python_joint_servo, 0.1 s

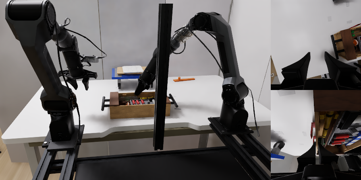R joints 37 114 -66 41 33 96, 282 14 64, 1 51 -86, -100 2 -1, 5. L joints -7 67 -31 -4 38 11, 225 271 131, 34 -8 -94, -25 -97 -1, 43. Camera -617 126 475, 91 -10 -40, -11 -99 0
right.servo_j([0.654, 1.988, -1.155, 0.717, 0.584, 1.670])
right.gripper.move(0.005)
left.servo_j([-0.114, 1.164, -0.537, -0.077, 0.664, 0.189])
left.gripper.move(0.043)

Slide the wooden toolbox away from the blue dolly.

right.servo_j([0.658, 1.987, -1.159, 0.693, 0.596, 1.678])
right.gripper.move(0.000)
left.gripper.move(0.044)
